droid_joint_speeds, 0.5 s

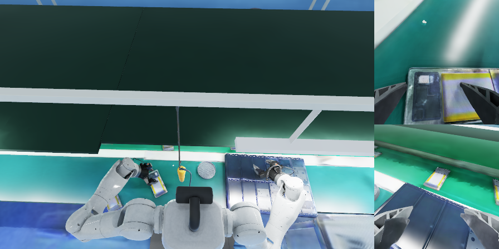R joints -110 -67 138 -115 -2 37 71, 362 -405 151, 76 32 -56, 40 -92 3, 79. L joints 102 -24 -80 -107 -21 32 -54, 316 241 17, 15 -53 -84, -88 -46 13, 79. Camera -121 19 1244, 57 2 -82, 4 -100 0

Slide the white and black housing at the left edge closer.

[0.00, 0.00, 0.00, 0.00, 0.00, 0.00, 0.00, 0.00, 0.14, -0.01, -0.06, -0.16, -0.02, 0.07, 0.11, 0.00]
